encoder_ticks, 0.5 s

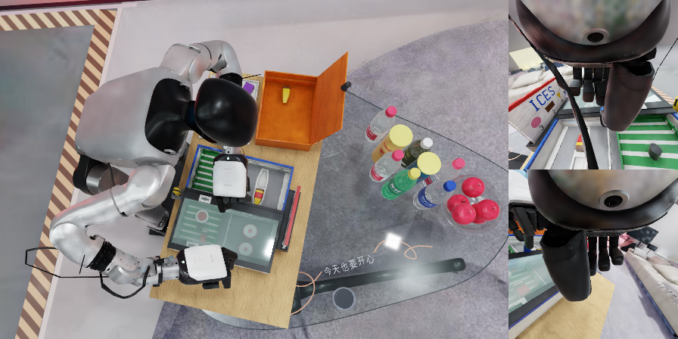R joints 36 -39 -50 -29 -67 -23 -29, 145 -282 298, 20 -16 -97, 85 52 9, 34, tips 6 89 208, -10 171 200, -14 78 131, -32 79 122, -52 87 115. L joints -60 46 -47 -33 68 -17 -23, 139 -73 272, -19 -4 -98, 8 100 -5, 32, tips -57 -94 195, -71 -173 185, -50 -79 119, -66 -79 108, -83 -83 96. Camera 234 -315 1457, -4 27 -96, 99 16 0
2456,1608,1484,1720,1289,1791,1717,34,6,89,208,-10,171,200,-14,78,131,-32,79,122,-52,87,115,1363,2572,1515,1669,2821,1860,1785,32,-57,-94,195,-71,-173,185,-50,-79,119,-66,-79,108,-83,-83,96

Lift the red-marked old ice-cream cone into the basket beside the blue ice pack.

2456,1608,1484,1720,1289,1791,1717,41,6,90,208,-10,171,200,-14,78,131,-32,79,122,-51,87,115,1386,2664,1620,1717,2549,1841,1861,41,-57,-94,195,-71,-173,185,-50,-79,119,-66,-79,108,-83,-83,96
